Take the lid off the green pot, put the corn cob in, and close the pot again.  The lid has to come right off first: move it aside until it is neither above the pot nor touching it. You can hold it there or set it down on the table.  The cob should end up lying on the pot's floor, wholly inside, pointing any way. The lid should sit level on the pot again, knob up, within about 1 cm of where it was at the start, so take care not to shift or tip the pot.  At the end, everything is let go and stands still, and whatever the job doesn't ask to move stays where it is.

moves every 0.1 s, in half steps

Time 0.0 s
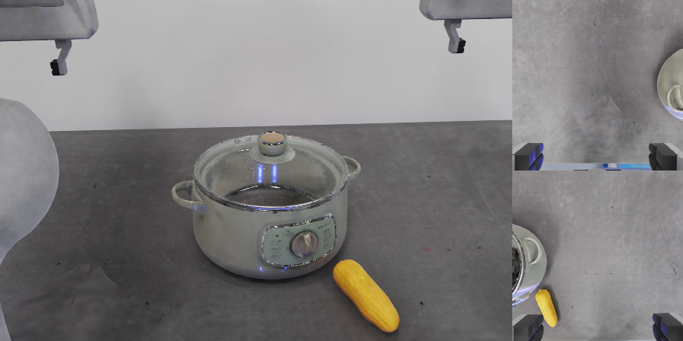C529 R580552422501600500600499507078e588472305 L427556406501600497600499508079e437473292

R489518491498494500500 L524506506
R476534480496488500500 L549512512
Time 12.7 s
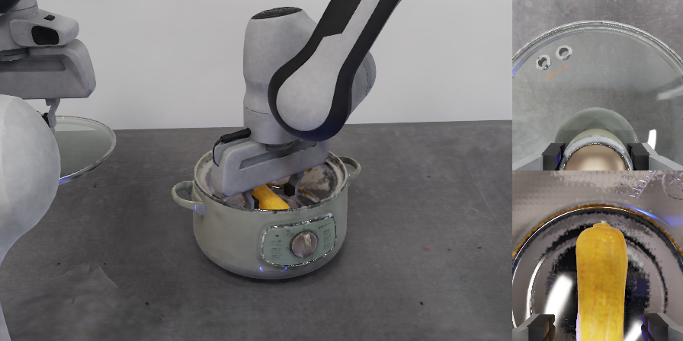C529 R507613423500600500582500557060e572478380 L420578418500600500600500508046e436466317

hold
hold
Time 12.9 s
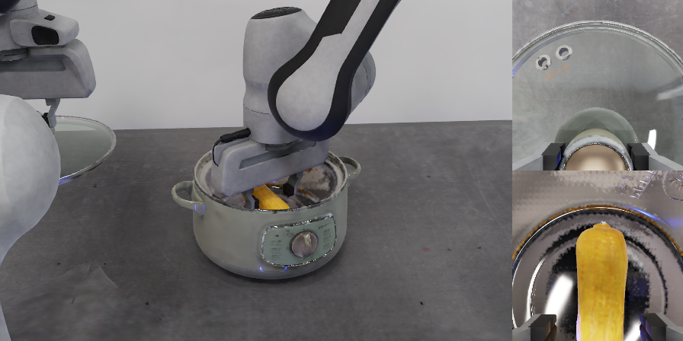C529 R507613423500600500582500557059e572478380 L420578418500600500600500508046e436466317

hold
hold
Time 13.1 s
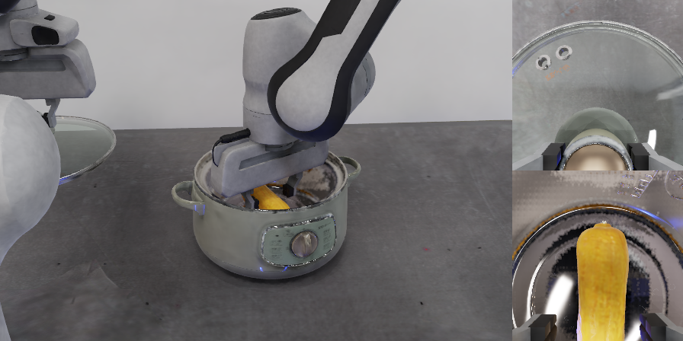C529 R507613423500600500582500557059e572478380 L420578418500600500600500508046e436466317

hold
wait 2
R500476500
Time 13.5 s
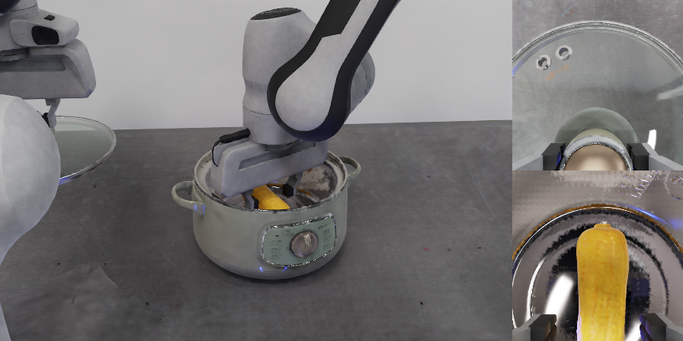C529 R507613423500600500582501557059e572477380 L420578418500600500600500508046e436466317

R500450500
R504428500 L528500500
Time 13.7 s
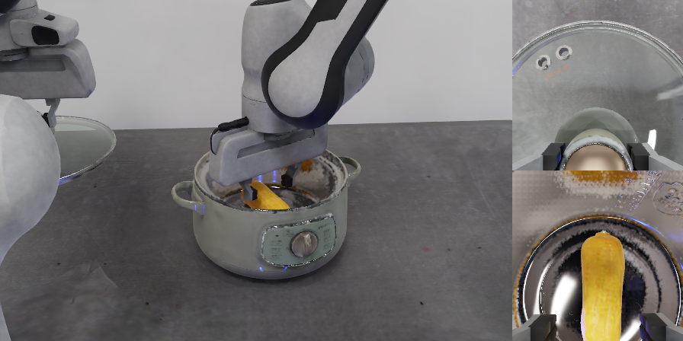C529 R506607424500600500582500557059e573475375 L420578418500600500600500508046e436466317

R504428494 L554500502
R510434495 L576500504
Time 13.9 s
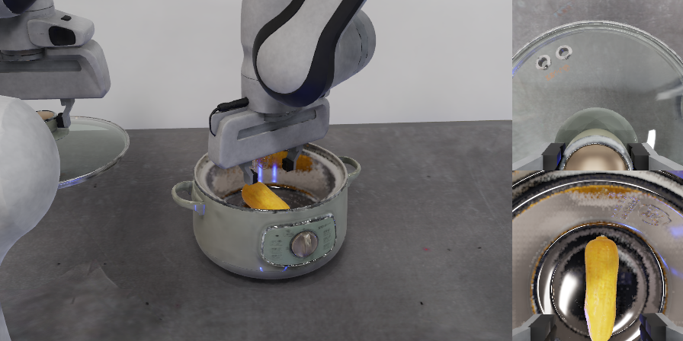C529 R507600424500600500582500557059e573471368 L427578418499600500600501508046e437466317

R518436497 L572498504
R538446499 L568498503
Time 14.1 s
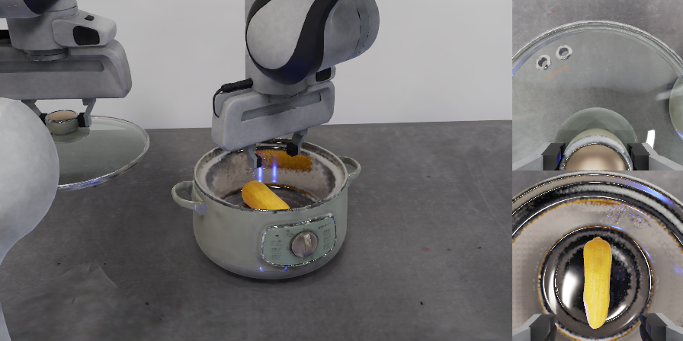C529 R509594424500600500582500557059e573469359 L434578419499600500600501508046e437466317

R550458496 L570498506
R564472497 L572500506
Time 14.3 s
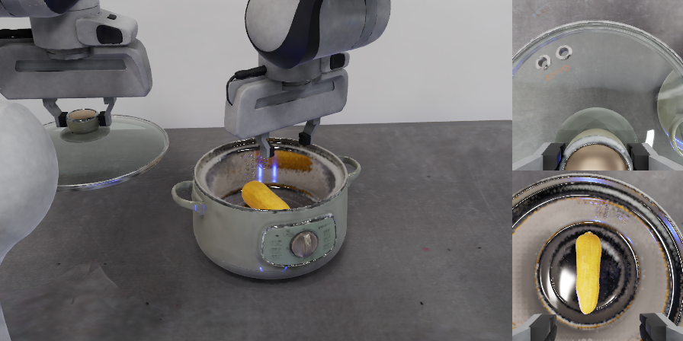C529 R514590424500600500582500557059e572467351 L441578419499600500600501508046e438466317

R568480497 L570500506
R568484497 L570500506
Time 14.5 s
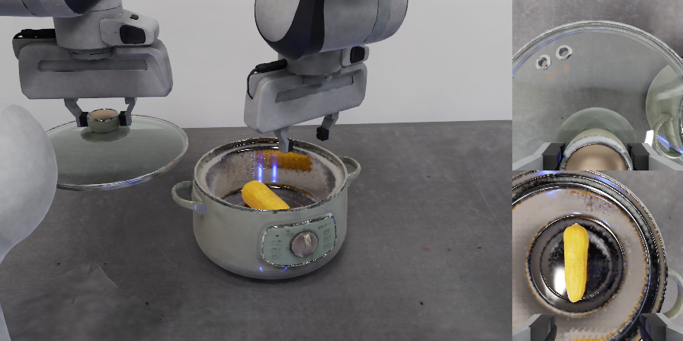C529 R521588424500600500582500557059e571466344 L448578420499600500600501508046e438466319

R566484497 L570498506
R566482497 L572500506
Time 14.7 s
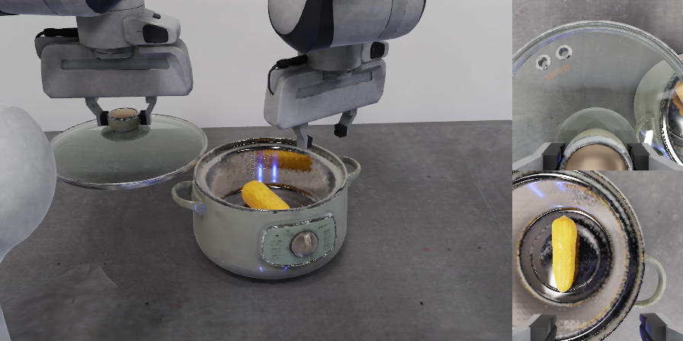C529 R528586424500600500582500557059e571466338 L456578420499600500600501508046e439466320

R566482497 L572500506
R566482497 L570500506
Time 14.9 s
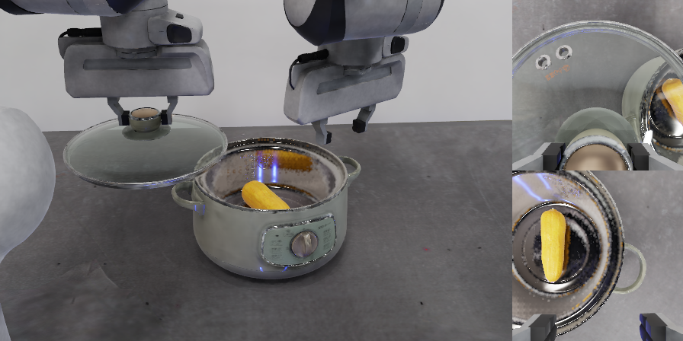C529 R534584423500600500582500557059e571466334 L463578421499600500600501508046e440466322

R566482497 L570500506
R567482495 L570500506
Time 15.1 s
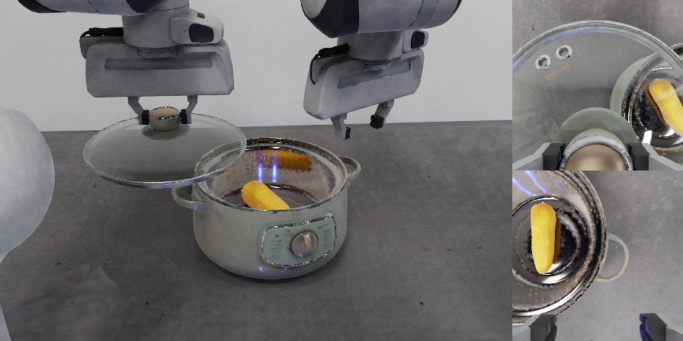C529 R541583423500600500582500557059e572467329 L470578421499600500600501508046e441466324

R567484495 L570500506
R566484497 L570498508
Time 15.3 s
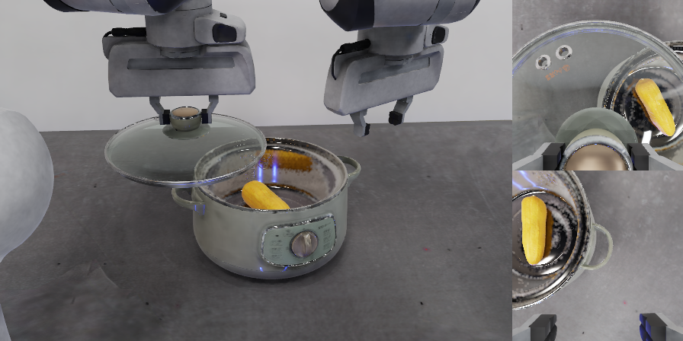C529 R548581423500600500582500557059e572467326 L477578422500600500600500508046e442466327

R566482497 L570498508
R568482497 L570500506
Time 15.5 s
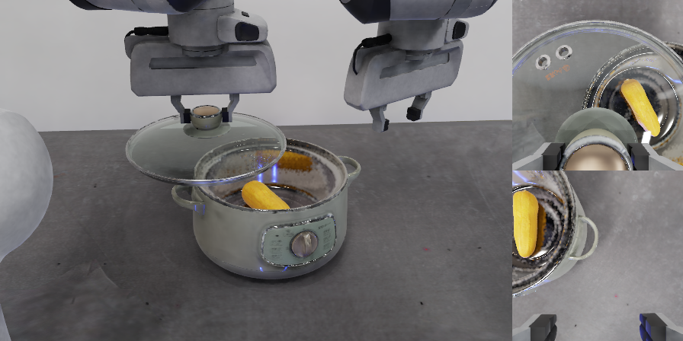C529 R554579423500600500582501557059e573468323 L485578423500600500600500508046e443466330

R568482497 L568500505
R568484497 L566502505
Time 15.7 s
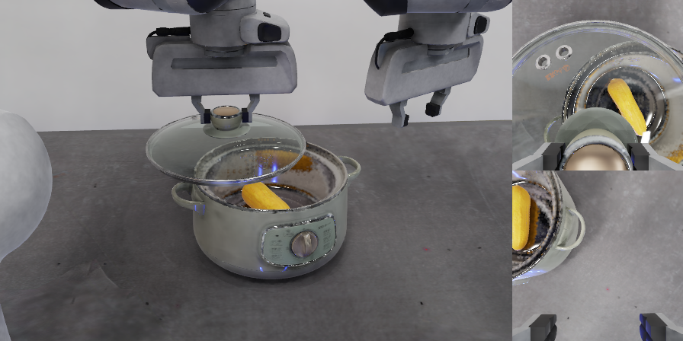C529 R561577423500600500582501557059e573468320 L492579423500600500600500508046e444466333

R568484497 L568502507
R566484497 L564512505
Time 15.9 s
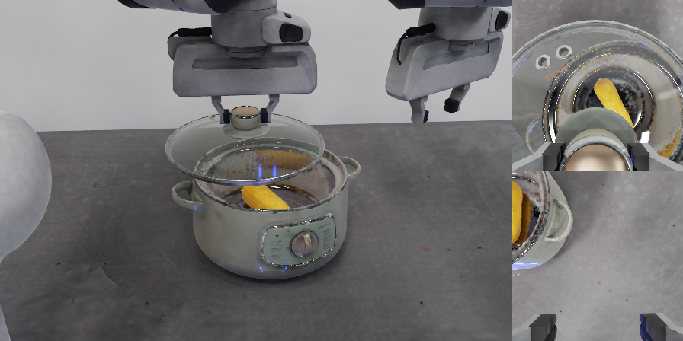C529 R568576423500600500582501557059e573469318 L499579424500600500600500508046e445467337

R558484499 L554516504
R542488497 L536516505
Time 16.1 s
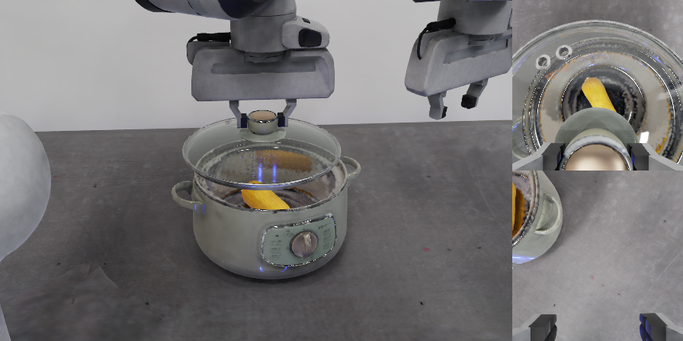C529 R573574423500600500582501557059e573469317 L504581424500600500600500508046e446468341

R520494498 L520520504
R506500498 L510522503
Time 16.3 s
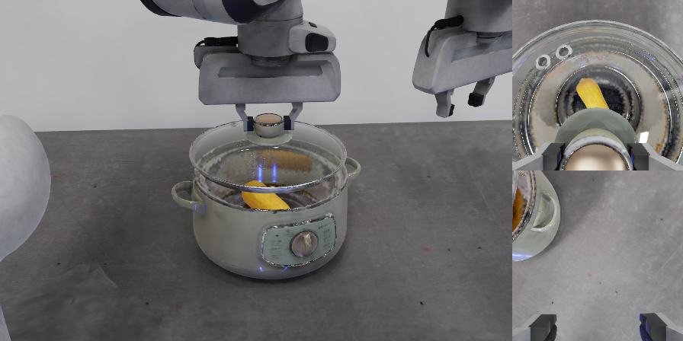C529 R575574423500600500582501557059e573469316 L506583424500600500600500508046e447468344

L508526501
L506520500
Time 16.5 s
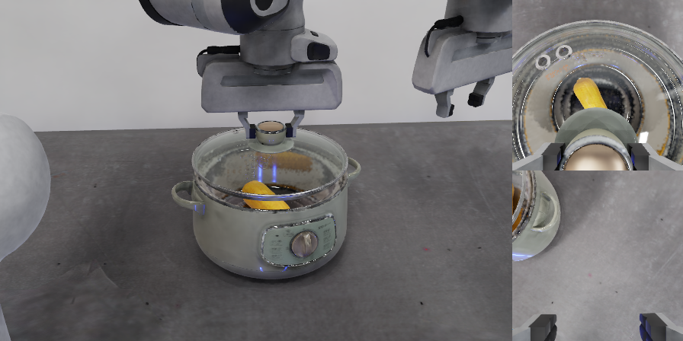C529 R575574423500600500582501558059e573469316 L507586424500600500600500508046e447469346

L506510500
L502510500
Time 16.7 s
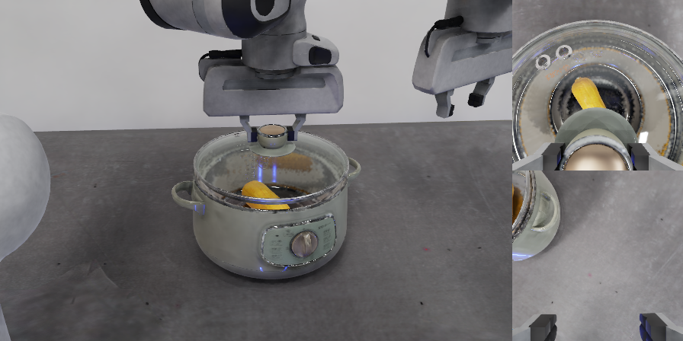C529 R575574423500600500582500558059e573469316 L507587424500600500600500508046e447469347

L500512500
L500516500
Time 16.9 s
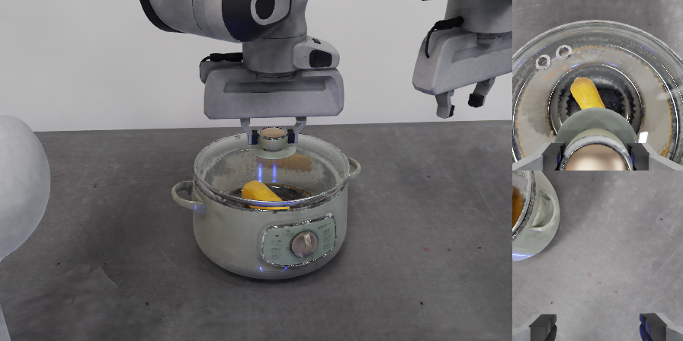C529 R575574423500600500582500558059e573469316 L507588424500600500600500508046e447469348

L498512500
L498506500
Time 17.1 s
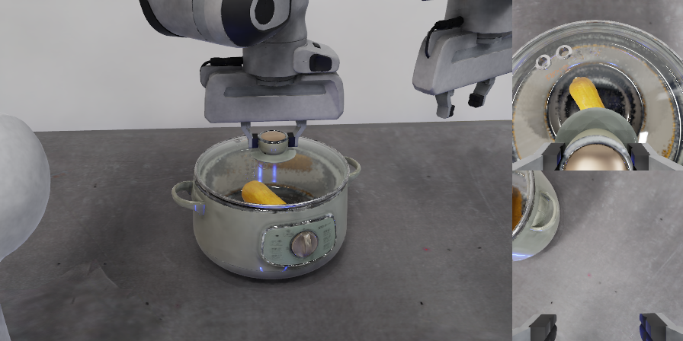C529 R575574423500600500582500557059e573469316 L507589424500600500600500508046e448470349

L498504500
L498504500500500500523
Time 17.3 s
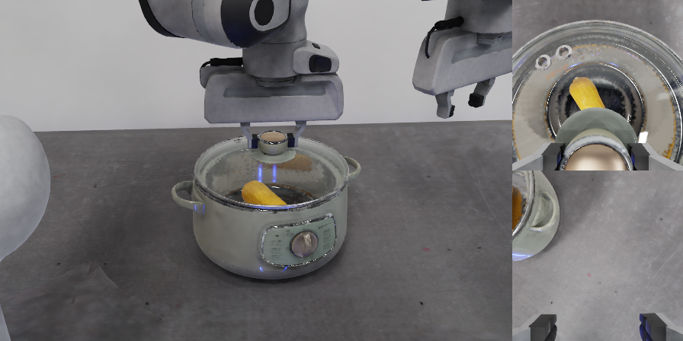C529 R575574423500600500582500557059e573469316 L507589424500600500600500508048e448470349

L498504500500500500523
L498502500500500500517
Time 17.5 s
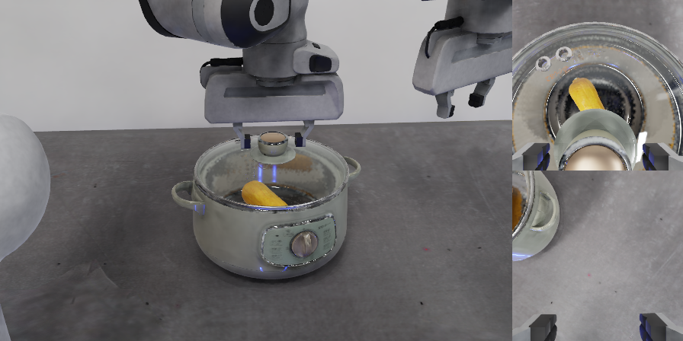C529 R575574423500600500582500557059e573469316 L507589425500600500600500508069e448470349

L498504498
L498504498
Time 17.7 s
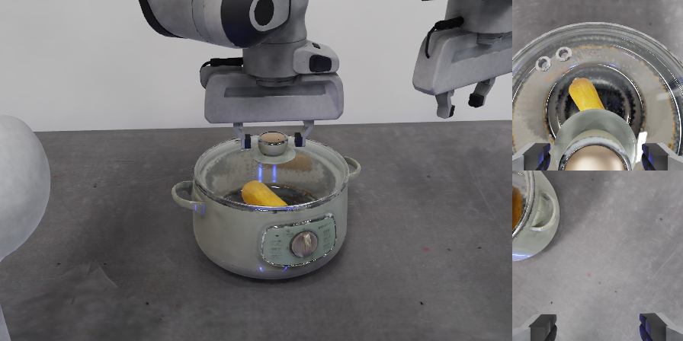C529 R575574423500600500582500557059e573469316 L507589425500600500600500508068e448470349

L498504498
L498504498
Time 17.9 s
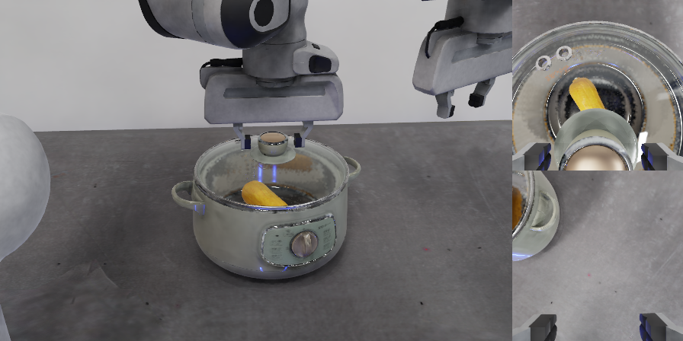C529 R575574423500600500582500557059e573469316 L507590425500600500600500508067e448470350

hold
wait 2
L500480500500500500510
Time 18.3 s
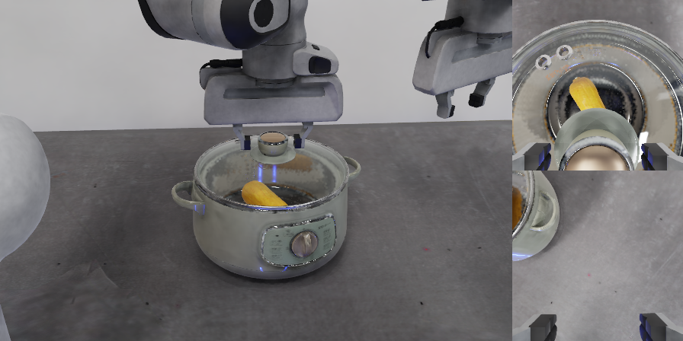C529 R575574423500600500582500557059e573469316 L507590425500600500600500508069e448470349

L500460500500500500510
L498432498500500500507
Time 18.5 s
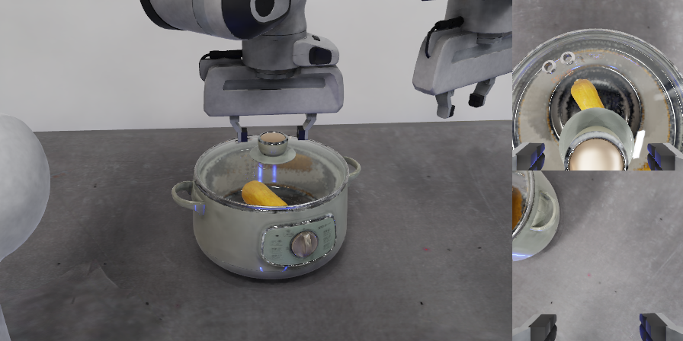C529 R575574423500600500582500557059e573469316 L507585425500600501600500508076e447469346

L498420496
L500418496
